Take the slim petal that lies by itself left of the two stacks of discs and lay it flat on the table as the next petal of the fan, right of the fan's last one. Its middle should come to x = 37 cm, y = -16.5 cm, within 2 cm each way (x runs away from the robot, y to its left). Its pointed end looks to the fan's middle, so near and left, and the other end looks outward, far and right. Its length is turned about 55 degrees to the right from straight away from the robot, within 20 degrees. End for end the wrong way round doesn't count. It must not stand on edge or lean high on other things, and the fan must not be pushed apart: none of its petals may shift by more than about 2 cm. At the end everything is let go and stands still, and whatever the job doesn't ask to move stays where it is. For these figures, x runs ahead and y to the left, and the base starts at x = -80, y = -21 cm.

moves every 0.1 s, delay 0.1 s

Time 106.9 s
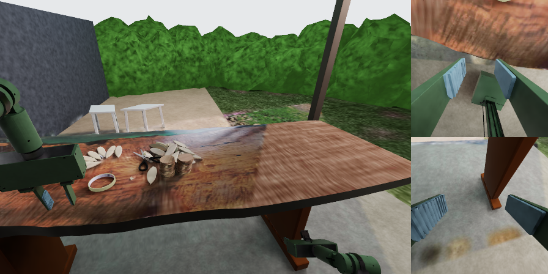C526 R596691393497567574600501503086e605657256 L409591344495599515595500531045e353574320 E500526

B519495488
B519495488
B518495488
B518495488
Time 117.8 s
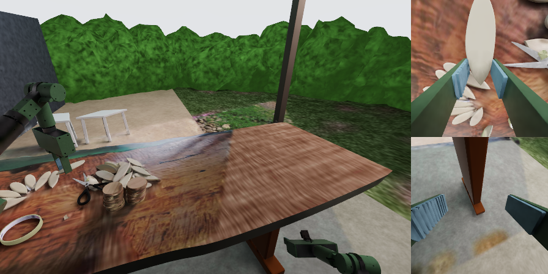C526 R596691393497567574600501503086e605657256 L369607401500600501588500452033e366572327 E500526

L501504501
L501504500
L501503500
L501503501
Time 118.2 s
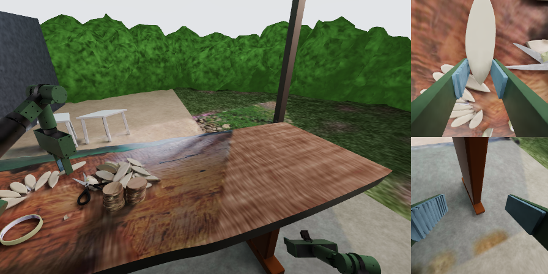C526 R596691393497567574600501503086e605657256 L370608401500600500588500452033e366573327 E500526

L501504501
L501504501
L501503501
L501503501
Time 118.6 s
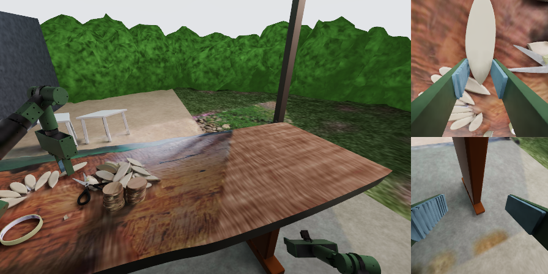C526 R596691393497567574600501503086e605657256 L370609402500600501588500452033e366574327 E500526

L501504501
L501503500
L500502500
L500503500
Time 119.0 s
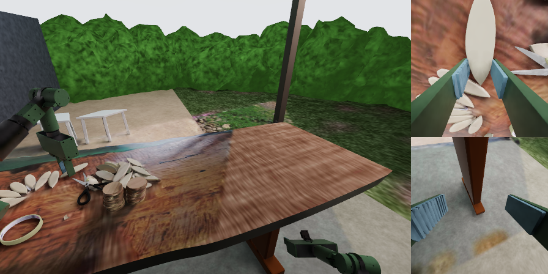C526 R596691393497567574600501503086e605657256 L371611402500600501588500452033e366574327 E500526

L500503500
L500503500
L500503500
hold
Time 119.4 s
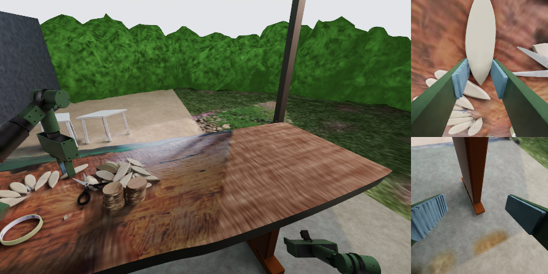C526 R596691393497567574600501503086e605657256 L371612402501600500588500452033e366575327 E500526

hold
hold
hold
L500500500500500500514
L500500500500500500511
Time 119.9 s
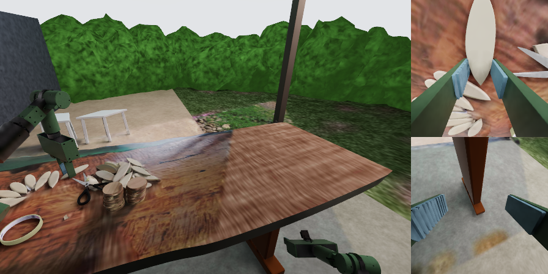C526 R596691393497567574600501503086e605657256 L371612402501600500588500452035e366575327 E500526

L500500500500501500506
hold
hold
hold
